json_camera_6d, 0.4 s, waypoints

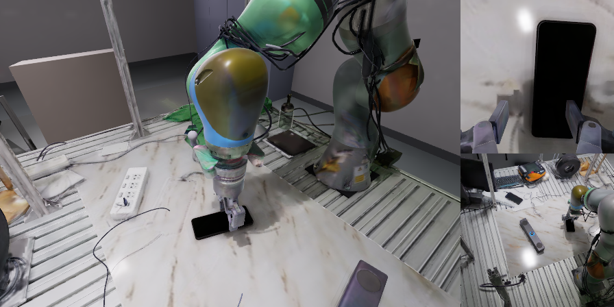R -5 175 650, -1 81 58, -38 -54 75, 65. Camera 574, 0 -81 -58
{"arm": {"position": [-0.005, 0.175, 0.650], "rotation": [-0.926, 0.215, -0.311, -0.378, -0.542, 0.750], "gripper": 0.065}}

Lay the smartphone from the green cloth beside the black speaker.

{"arm": {"position": [-0.021, 0.167, 0.674], "rotation": [-0.946, 0.188, -0.265, -0.325, -0.555, 0.766], "gripper": 0.088}}
